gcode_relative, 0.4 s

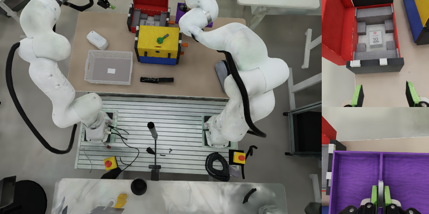R 613 -165 225, 45 -4 -89, -8 -100 0, 8. L 674 291 201, -5 -67 -74, -100 8 0, 61. Camera -173 -29 1164, 22 1 -98, 4 -100 0

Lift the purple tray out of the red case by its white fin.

T1 G91 G1 X-0.1 Y-0.7 Z1.0 A0.1 B0.0 C0.0 S0.3
T2 G91 G1 X0.0 Y0.0 Z0.0 A0.0 B0.0 C0.0 S60.3
